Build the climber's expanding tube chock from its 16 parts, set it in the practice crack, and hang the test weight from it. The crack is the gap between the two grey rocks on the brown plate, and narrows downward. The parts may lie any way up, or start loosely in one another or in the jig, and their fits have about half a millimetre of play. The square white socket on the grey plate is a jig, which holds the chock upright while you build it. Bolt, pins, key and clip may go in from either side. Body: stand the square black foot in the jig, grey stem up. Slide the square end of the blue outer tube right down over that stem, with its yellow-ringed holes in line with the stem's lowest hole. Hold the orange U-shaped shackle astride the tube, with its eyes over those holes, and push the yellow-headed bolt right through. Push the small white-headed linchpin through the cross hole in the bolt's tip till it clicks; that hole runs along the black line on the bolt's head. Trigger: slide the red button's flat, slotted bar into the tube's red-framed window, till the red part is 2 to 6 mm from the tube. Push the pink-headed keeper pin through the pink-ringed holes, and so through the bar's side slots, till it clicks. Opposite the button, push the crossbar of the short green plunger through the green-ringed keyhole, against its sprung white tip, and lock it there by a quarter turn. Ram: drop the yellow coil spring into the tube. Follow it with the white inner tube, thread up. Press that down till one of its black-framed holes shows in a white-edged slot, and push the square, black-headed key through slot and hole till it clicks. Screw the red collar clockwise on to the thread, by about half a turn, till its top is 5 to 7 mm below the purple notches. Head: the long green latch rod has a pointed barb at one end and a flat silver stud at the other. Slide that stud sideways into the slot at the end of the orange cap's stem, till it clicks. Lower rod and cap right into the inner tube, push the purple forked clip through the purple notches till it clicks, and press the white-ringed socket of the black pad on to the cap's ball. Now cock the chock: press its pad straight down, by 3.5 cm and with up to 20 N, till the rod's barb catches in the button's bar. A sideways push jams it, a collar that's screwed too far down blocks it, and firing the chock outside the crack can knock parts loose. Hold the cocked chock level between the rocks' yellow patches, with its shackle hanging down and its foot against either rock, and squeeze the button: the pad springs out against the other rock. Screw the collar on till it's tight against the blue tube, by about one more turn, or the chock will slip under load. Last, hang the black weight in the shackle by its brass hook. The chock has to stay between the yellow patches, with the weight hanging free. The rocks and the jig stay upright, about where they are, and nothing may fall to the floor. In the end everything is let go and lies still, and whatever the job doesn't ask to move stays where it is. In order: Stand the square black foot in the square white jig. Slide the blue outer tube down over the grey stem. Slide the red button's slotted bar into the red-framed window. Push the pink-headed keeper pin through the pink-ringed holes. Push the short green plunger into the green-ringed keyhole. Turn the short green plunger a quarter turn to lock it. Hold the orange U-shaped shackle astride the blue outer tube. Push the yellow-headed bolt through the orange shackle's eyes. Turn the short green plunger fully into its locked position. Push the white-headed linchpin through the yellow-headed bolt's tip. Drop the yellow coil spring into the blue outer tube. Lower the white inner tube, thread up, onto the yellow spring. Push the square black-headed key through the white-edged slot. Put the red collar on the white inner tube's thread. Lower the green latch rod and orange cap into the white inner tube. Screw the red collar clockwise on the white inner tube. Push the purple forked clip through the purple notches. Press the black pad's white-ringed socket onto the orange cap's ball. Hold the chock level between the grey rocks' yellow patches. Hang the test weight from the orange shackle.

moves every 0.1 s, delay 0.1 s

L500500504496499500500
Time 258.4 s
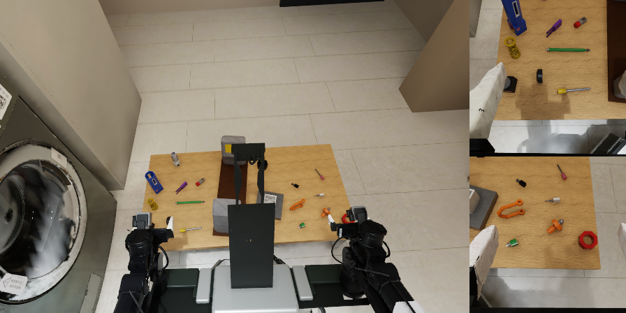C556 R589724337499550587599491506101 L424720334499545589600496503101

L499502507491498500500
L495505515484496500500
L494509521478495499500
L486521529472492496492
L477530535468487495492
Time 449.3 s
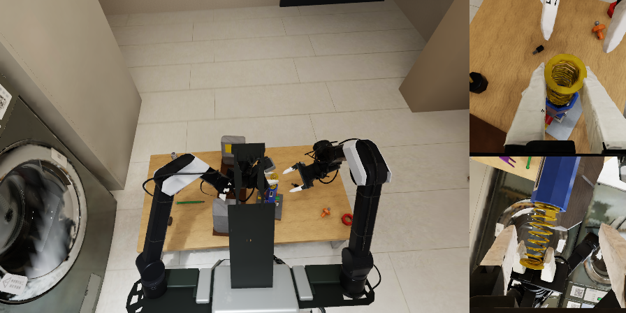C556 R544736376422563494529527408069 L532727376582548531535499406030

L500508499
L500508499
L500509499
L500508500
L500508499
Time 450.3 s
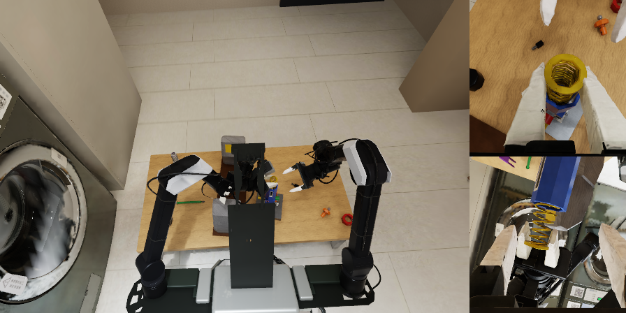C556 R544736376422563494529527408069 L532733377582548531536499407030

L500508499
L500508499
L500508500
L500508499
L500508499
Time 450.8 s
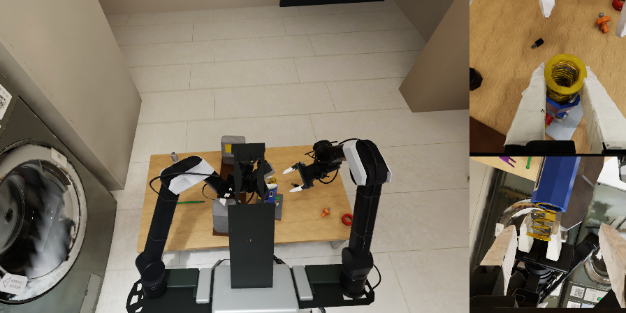C556 R544736376422563494529527408069 L532736377582548531536499407030

L500505499
L500503499
hold
hold
L501504500501501500490
L501506500
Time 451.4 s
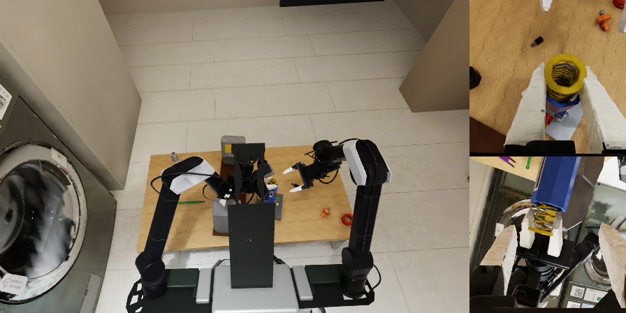C556 R544736376422563494529527408069 L532737376582548531535499406030

L500507499
L500506499
L500503500
L500502500
hold
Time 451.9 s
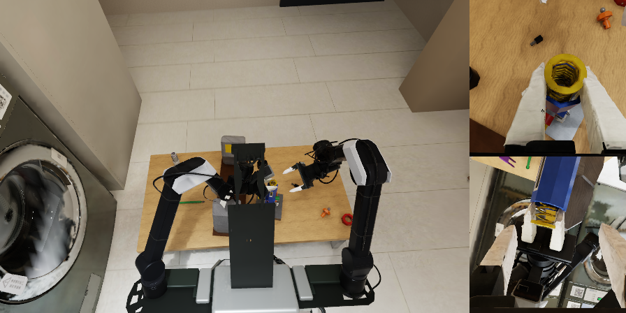C556 R544736376422563494529527408069 L533739376582548530535500406030

hold
L500500500500500500516
L500500501500500500516
L500500501500500500513
hold
L493496498
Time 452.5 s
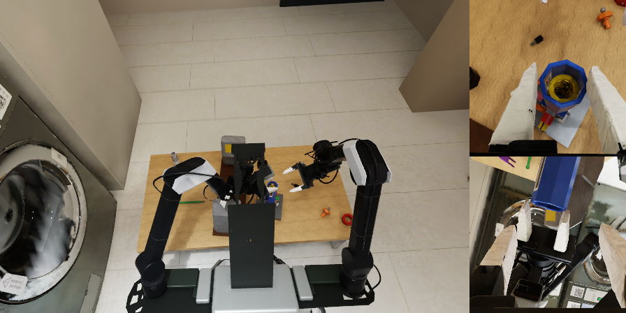C556 R544736376422563494529527408069 L532739376582548530535500406044

L487492496
L484489495
L484487496
L490493497
L496497499
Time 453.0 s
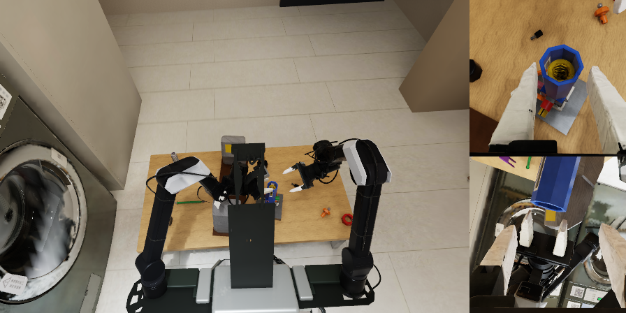C556 R544736376422563494529527408069 L527736374582548530535500406044

hold
hold
hold
L498491503501499498500
L497483507503498497500
L494467513505497494500
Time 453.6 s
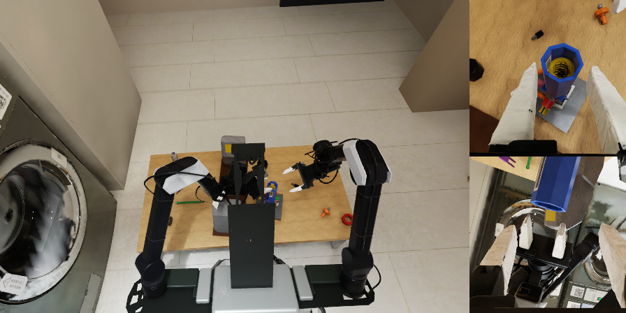C556 R544736376422563494529527408069 L526735374582547531535500406044

L491455517507496493500
L485450529508494491500
L482450539509493489500
L477469555508493490500
L474485565506493492500
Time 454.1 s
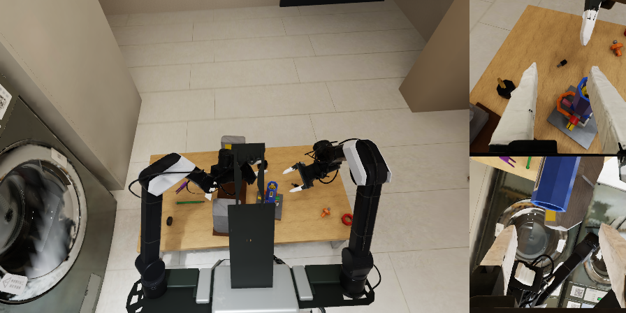C556 R544736376422563494529527408069 L520715386586531541542506409044

L468499569505493495500
L465503565506494496500
L459504562506494497500
L455503560506495498500
L450501556508496499500
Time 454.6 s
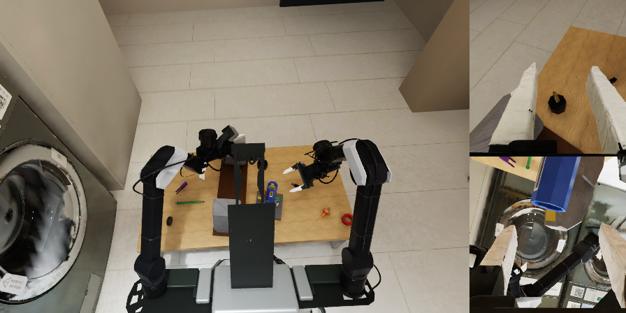C556 R544736376422563494529527408069 L503713416585518550549511413044

L446500552508496499500
L441501546508496500500
L438500542508497501500
L435498537508497502500
L433497533508498503500
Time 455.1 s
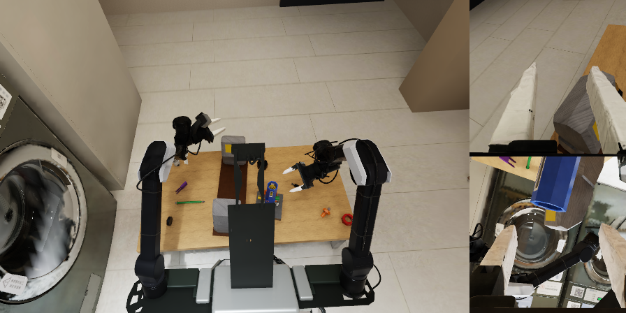C556 R544736376422563494529527408069 L476713437583511554551522417044

L431497526508499504500
L429497522507498505500
L428496515507499506500
L428495510507499507500
L427498505505499507500
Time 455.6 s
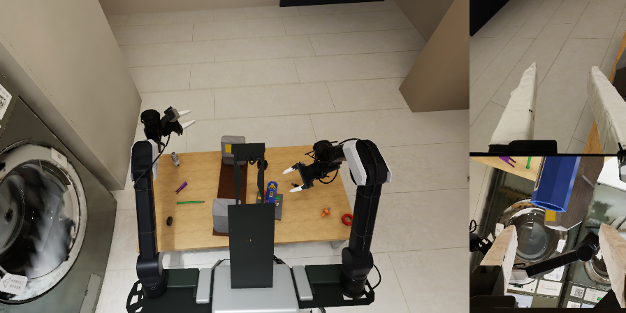C556 R544736376422563494529527408069 L444711446583510554548536420044

L428500500504500507500
L435520498499499505500
L443538497495498503500
L460558496490497499500
L472567495488497497500
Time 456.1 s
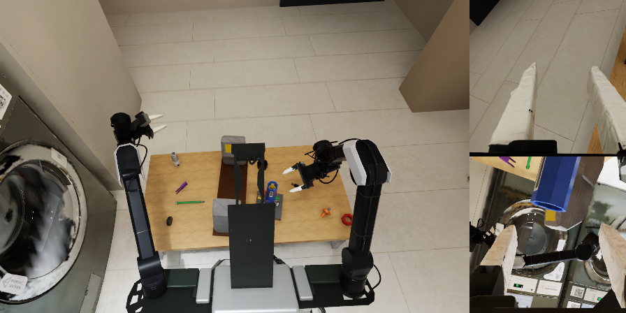C556 R544736376422563494529527408069 L413719444582517555545540420044

L482570492487497495500
L486570491487497495500
L488569487487497495500
L489570484487497495500
L492563483488497495500
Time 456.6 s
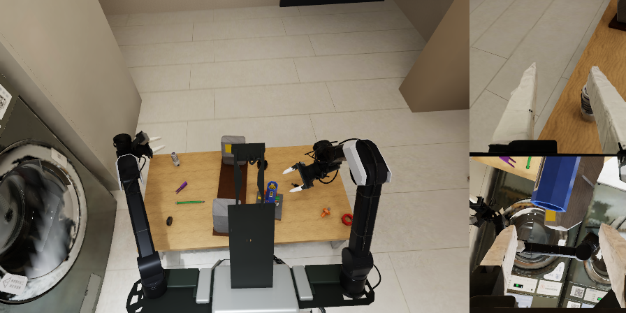C556 R544736376422563494529527408069 L405753440581522554551518416044

L494558482489497495500
L497547485491498496500
L500538488493498497500
L506522497496499499500
L511510505
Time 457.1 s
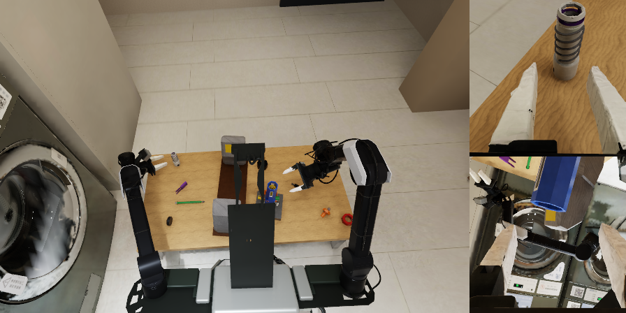C556 R544736376422563494529527408069 L403777432580526554555501417044

L510500507
L507499504
L503499501
L502499501
hold
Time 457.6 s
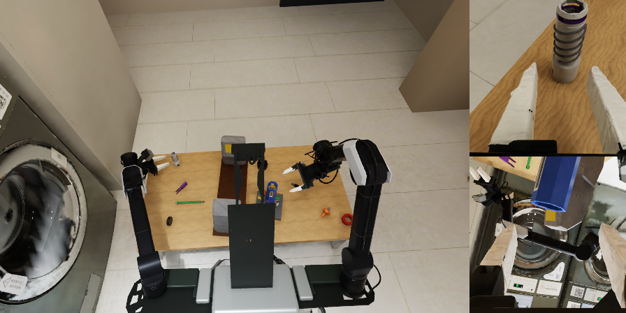C556 R544736376422563494529527408069 L405778433580526554555501417044

hold
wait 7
L509502504
L517505507500500499500
L525507509
L527509510
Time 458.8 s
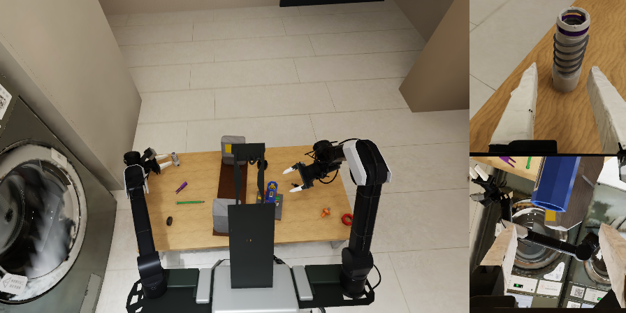C556 R544736376422563494529527408069 L409779436580526554556501417044

L520509508
L514506506
L505503503
hold
L499502500499500499460
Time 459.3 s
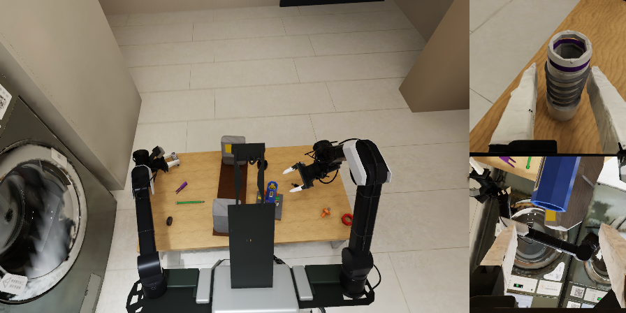C556 R544736376422563494529527408069 L416781439581525554555502417044

L499502500499500499460
L499502499499500500470
L499502498499500500471
L499501499499500499471
hold
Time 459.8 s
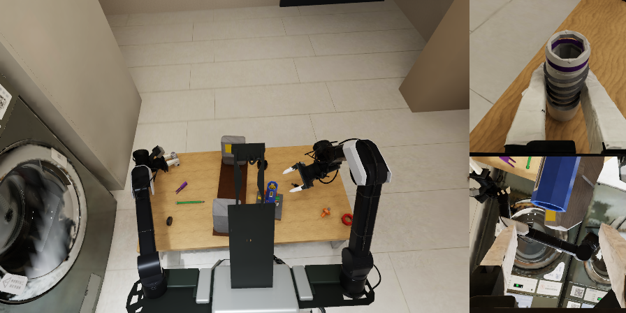C556 R544736376422563494529527408069 L416781440581525554555501417030

L500491499
L500481499
L500476500
L500472503
L499481503
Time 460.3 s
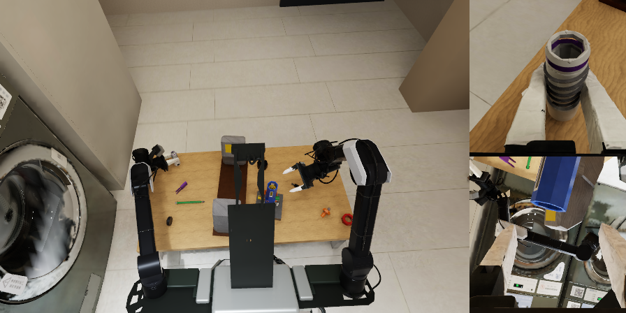C556 R544736376422563494529527408069 L417777439581525553555498417030

L498491501
L498496500
L498498500
L498497501
L499496501
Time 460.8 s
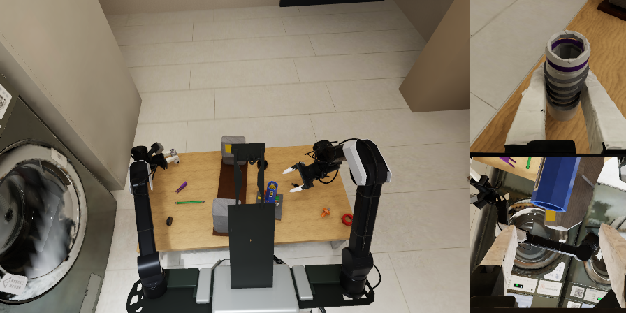C556 R544736376422563494529527408069 L417773439581525553555499417030

L499497501
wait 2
R501504503504498500500
R503508505508496500500
R506515510515492499500
R509520513521490498500
R511526515525488497500
R513529515528486496500
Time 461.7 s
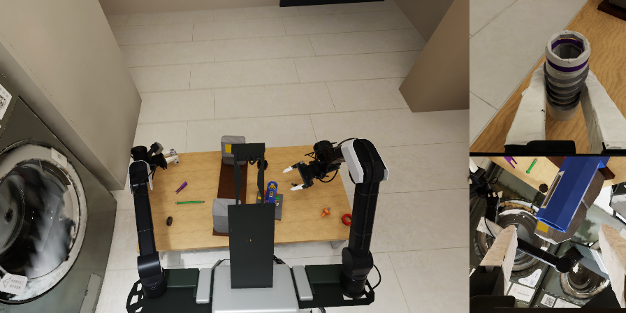C556 R546741381423564500541550424069 L417773439581525553555499417030

R515531515528484495491
R516531514528484494491
R517530514528484494488
R518529512528484493492
R519529511527484492488
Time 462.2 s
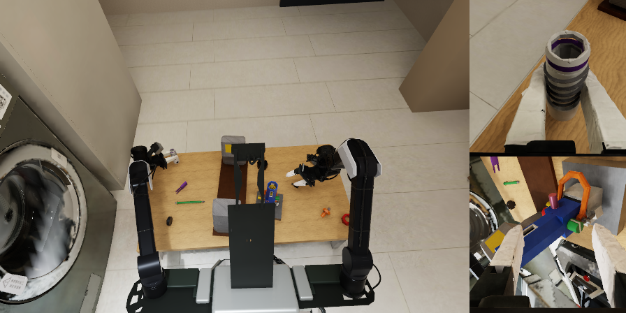C556 R553755389426566513563574476056 L417773439581525553555499417030

R519528509527483491491
R520528508527483490488
R521527507526483490492
R521526505525483489488
R521526504525483488492
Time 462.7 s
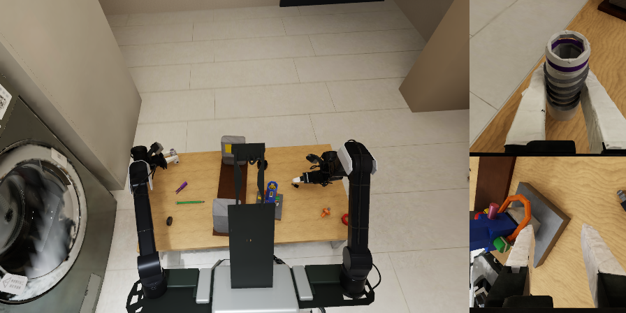C556 R562768395431568524572559536037 L417773439581525553555499417030

R521525503525482487490
R522524502524482487493
R521522500522483487500
R520520500520485488500
R515517499515488490500
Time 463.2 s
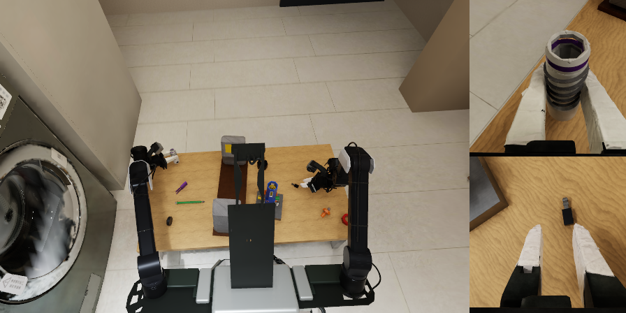C556 R571779397437570534560517578025 L417773439581525553555499417030

R512515499512490491500
R503513502507495495500
R497512503
R496507502
R496503500
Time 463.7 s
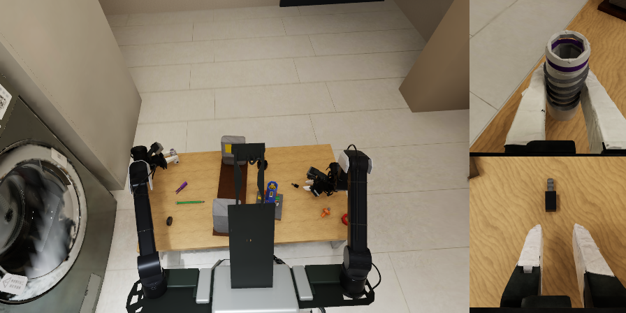C556 R574786398440571537552499585025 L417773439581525553555499417030

R498500502
R498499502
hold
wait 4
R494506503
R489512504500500501500
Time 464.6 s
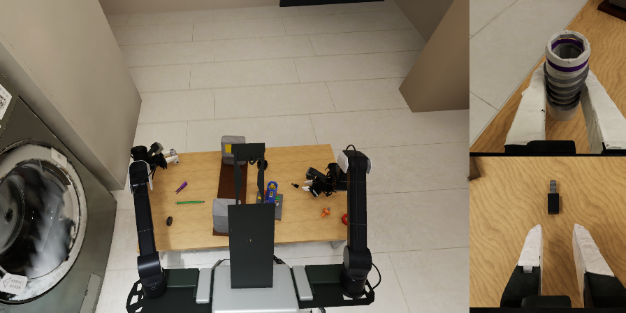C556 R573786398440571538552499585025 L417773439581525553555499417030

R484517504499499502500
R484519505
R487515506
R490510504
R496505502
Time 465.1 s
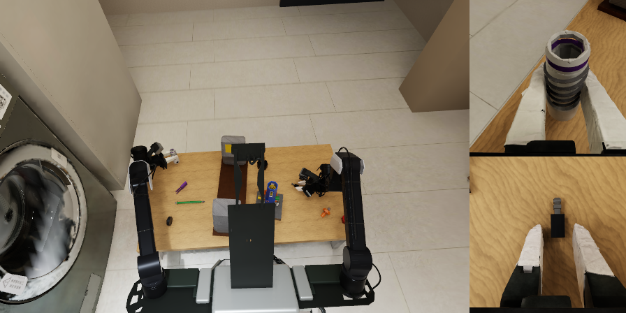C556 R567793401439570537552500585025 L417773439581525553555499417030

R499502500
R500501500500500501475
R500501499500500501475
R501501499499500500488
R501501499499500500489
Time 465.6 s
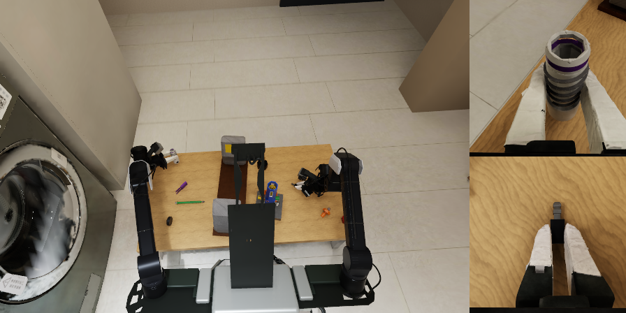C556 R566793402438569537552500586011 L417773439581525553555499417030

R501501499500500500489
R501491499
R501481499
R500475500
R500475502
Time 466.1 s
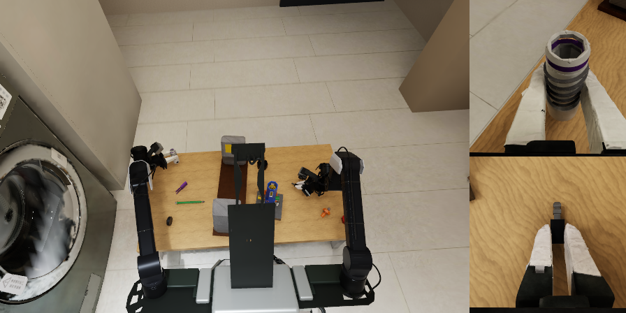C556 R566790401438570537552501586011 L417773439581525553555499417030

R500487499
R500495499
hold
hold
hold
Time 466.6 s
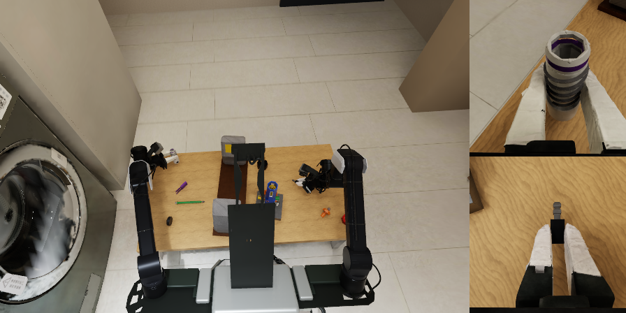C556 R566785402438569537552500586011 L417773439581525553555499417030

hold
R504493495498502501490 L501491503502500501490
R507486492496504501490 L501483506504500501490
R515472486493509502490 L503465511507501502490
R519462481491512503490 L504454514509502503490
R521454470489515504490 L506439516512502504490
R520450463488517505490 L507431516513502504490
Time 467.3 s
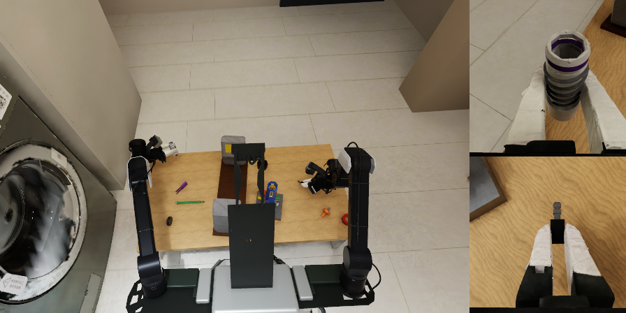C556 R571774394440571536562513577011 L418760443581522554554508416030

R513452453486519505490 L509426513514502504490
R506455448484520505490 L510427510514502504490
R482477449478518500490 L512428506514503504490
R462496455473516495490 L515429503513503504490
R447501452474512491490 L526433500512503503490
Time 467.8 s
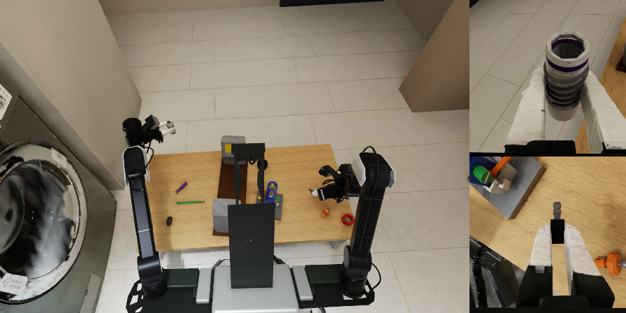C556 R573757372451581532584535541011 L422725448582516555549531418030

R446498449478512486490 L536435498511505502490
R454481450492515484490 L555456494506508498490
R462470450502517482490 L567476492501509496490
R472456461515518491490 L574493487497510496490
R477447472525517499490 L574502484494510496490
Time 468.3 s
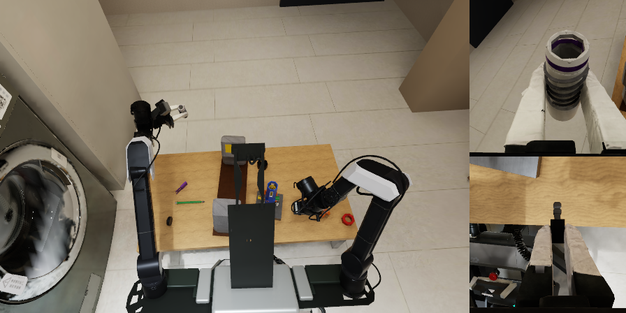C556 R556753350486596525599515499011 L444702447587509548541541418030

R479442483530515510490 L573503479493511497490
R479442490531512516490 L572499474494512497490
R464472505522504505490 L570496469495512498490
R449502519512500490490 L568496465495513499490
R451525526506502484490 L565495459495513499490
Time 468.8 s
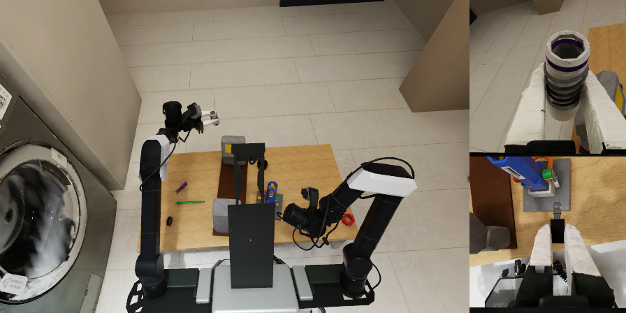C556 R544733348491575566595525484011 L478704436595510531526531409030

R461535526503502483490 L562495456495513500490
R475535522502503486490 L558492451496515501490
R481531518502503489490 L555490448496515501490
R489523512501502493490 L550488445497515501490
R492516509500502496490 L546486440498516501490
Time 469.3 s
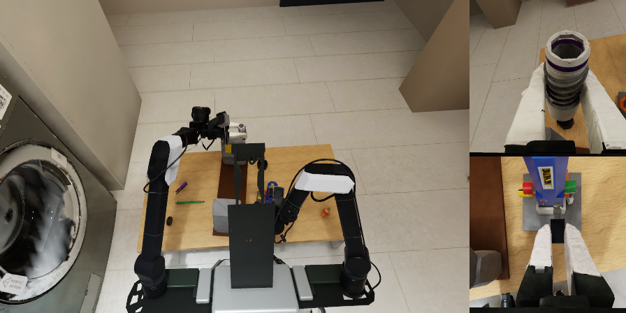C556 R529747357510571570599502484011 L506702415599513508504524403030

R496508505 L542489437497517501490
R498502503 L539493435497518502490
L535507437496517504490
L533519440494517506490
L526538458491513507490
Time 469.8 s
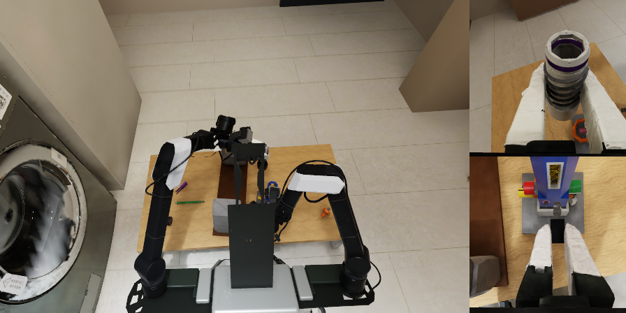C556 R528750359512571569598500482011 L525700386596517480477519405030

L522553474489508508490
L514553485492504507490
L509544488494503505490
L504529492497502502490
L502520495
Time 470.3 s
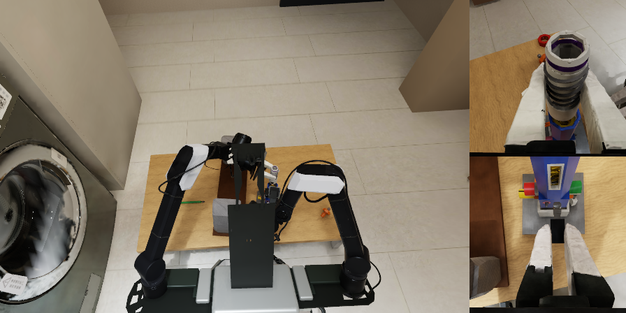C556 R528750359513571569598500482011 L533720376591523467465503406030

L500511497
L500505498
L500502499
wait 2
L500502499
hold
L500505500
L499508500500501500490
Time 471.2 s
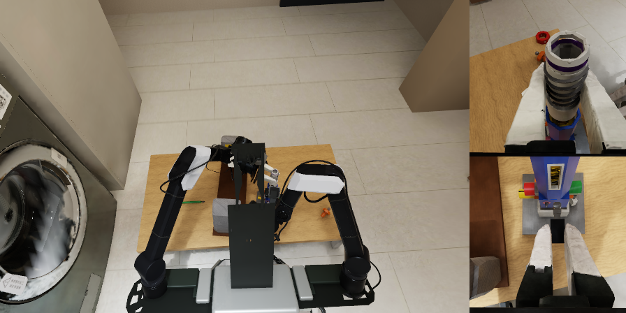C556 R528750359513571569598500482011 L533724375591523466464504407030

L499510500
L500510500
L500507500
L500506500
L500505500
